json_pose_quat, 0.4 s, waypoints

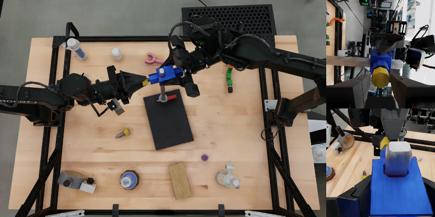R 78 -1 308, -22 84 -51, 97 26 1, 42. L 64 58 309, 25 -97 1, 6 2 100, 28. Camera -160 -3 949, 21 1 -98, 0 -100 -1
{"right": {"position": [0.078, -0.001, 0.308], "rotation": [0.392, -0.528, -0.689, -0.307], "gripper": 0.042}, "left": {"position": [0.064, 0.058, 0.309], "rotation": [0.707, 0.696, 0.109, 0.066], "gripper": 0.028}}

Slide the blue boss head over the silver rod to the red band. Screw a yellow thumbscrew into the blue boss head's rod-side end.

{"right": {"position": [0.080, -0.003, 0.310], "rotation": [0.391, -0.531, -0.687, -0.305], "gripper": 0.000}, "left": {"position": [0.063, 0.058, 0.308], "rotation": [0.604, 0.674, -0.206, 0.371], "gripper": 0.000}}
